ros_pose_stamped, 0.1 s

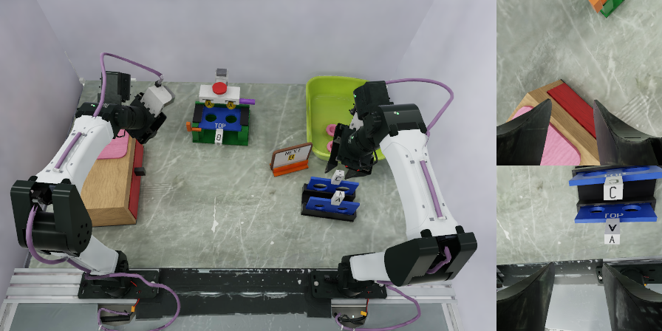R 232 -250 240, 28 12 -95, -23 -96 -19, 50. L 395 252 180, 58 -30 -76, -69 -68 -26, 45. Camera -178 0 946, 51 -3 -86, -1 -100 4
right_pose: {position: {x: 0.2316, y: -0.2503, z: 0.2396}, orientation: {x: -0.980, y: 0.125, z: -0.132, w: 0.078}}
right_gripper: {position: 0.0497}
left_pose: {position: {x: 0.3950, y: 0.2520, z: 0.1801}, orientation: {x: 0.848, y: -0.399, z: 0.348, w: 0.013}}
left_gripper: {position: 0.0451}

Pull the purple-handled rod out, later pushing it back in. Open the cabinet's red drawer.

right_pose: {position: {x: 0.2595, y: -0.2125, z: 0.2499}, orientation: {x: -0.942, y: 0.212, z: -0.200, w: 0.166}}
right_gripper: {position: 0.0580}
left_pose: {position: {x: 0.3616, y: 0.2505, z: 0.1709}, orientation: {x: 0.833, y: -0.501, z: 0.234, w: 0.028}}
left_gripper: {position: 0.0453}
